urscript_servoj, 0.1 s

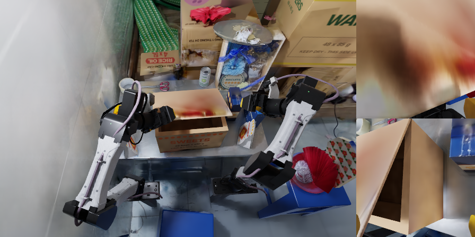R joints -37 79 93 -94 -44 -28, 250 -272 302, 52 49 -70, 7 -84 -53, 90. L joints -21 61 78 -68 23 -38, 213 80 297, 41 -57 -72, 1 -78 62, 80. Camera -141 39 927, 49 -2 -87, -6 -100 -1
servoj([-0.6461, 1.3718, 1.6151, -1.6406, -0.7740, -0.4814]) # right
rq_move(12) # right
servoj([-0.3664, 1.0636, 1.3532, -1.1848, 0.3991, -0.6619]) # left
rq_move(38) # left

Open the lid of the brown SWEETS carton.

servoj([-0.6607, 1.4802, 1.6787, -1.5661, -0.5477, -0.5276]) # right
rq_move(11) # right
servoj([-0.3757, 1.1020, 1.4664, -1.1972, 0.3179, -0.6897]) # left
rq_move(37) # left
